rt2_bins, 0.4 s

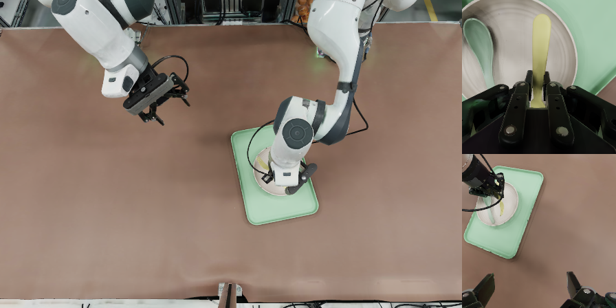R 480 -147 307, 17 37 -92, 53 -82 -23, 86. L 597 164 74, 0 -1 -100, 71 -70 1, 13. Camera 828 27 937, -34 -2 -94, 0 100 -2

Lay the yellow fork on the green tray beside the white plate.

0 128 128 128 128 128 128 0 120 117 128 128 129 109 254
